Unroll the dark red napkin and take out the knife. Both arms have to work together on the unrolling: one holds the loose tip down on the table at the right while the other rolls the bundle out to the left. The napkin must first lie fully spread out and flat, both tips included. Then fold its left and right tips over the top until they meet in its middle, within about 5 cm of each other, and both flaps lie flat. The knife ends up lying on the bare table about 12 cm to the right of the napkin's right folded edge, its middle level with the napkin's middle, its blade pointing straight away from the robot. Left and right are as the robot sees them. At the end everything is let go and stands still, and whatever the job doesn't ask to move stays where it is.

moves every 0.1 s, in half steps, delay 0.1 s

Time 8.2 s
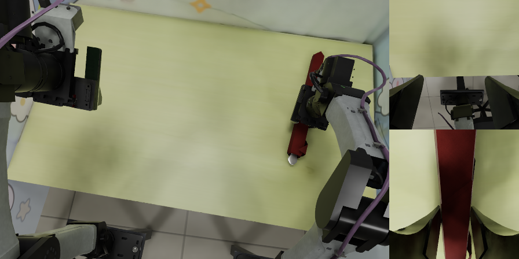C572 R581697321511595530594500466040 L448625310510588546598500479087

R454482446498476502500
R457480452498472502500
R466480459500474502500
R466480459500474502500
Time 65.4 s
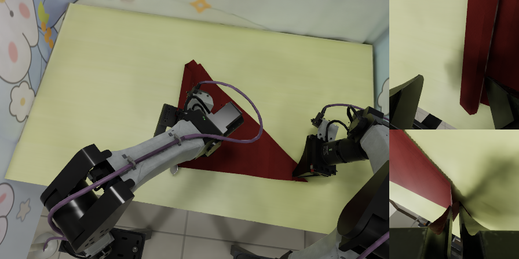C572 R572699284453588504587547485009 L487688307462579549587548489087

R516500500501496490492 L453488493491500507500
R516500500501496490492 L453494491491500507500
R516500500501496490492 L467500489491502507500
R516500500501498490492 L475504491490502505500
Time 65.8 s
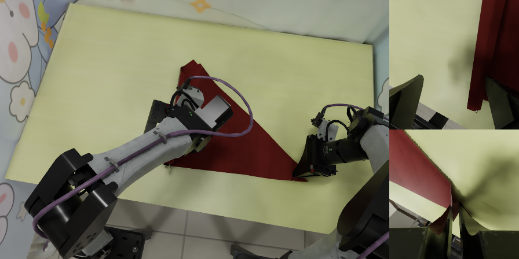C572 R572699284453588504587547485009 L481685308461579548587549491087

R516500500501498490492 L479506490490502505500
R516500500501496490492 L477508492490502503500
R516500500501496490492 L477508492492502503500
R516500500501496490492 L479508494492502501500
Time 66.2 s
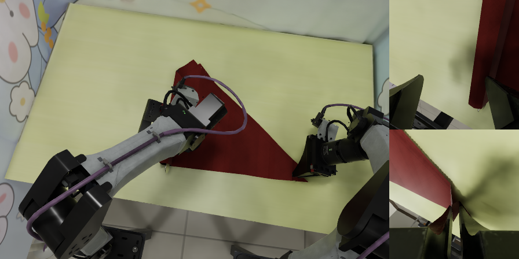C572 R572699284453588504587547485009 L477685308459579547586550490087

R516500500501498490492 L485508495494502501500
R516500500501496490492 L496506496
R516500500501496490492 L502506496
R516500500501496490492 L504506496
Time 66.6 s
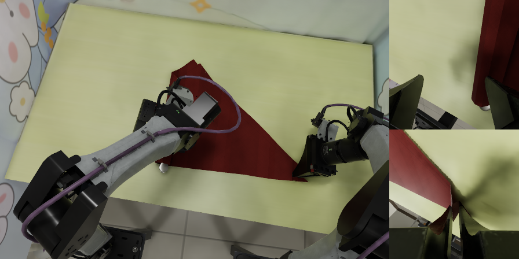C572 R572699284453588504587547485009 L474685308458579545585552489087

R516500500501498490492 L506506495
R516500500501496490492 L506506495
R516500500501496490492 L506504495
R516500500501496490492 L506504495
R516500500501498490492 L504504496
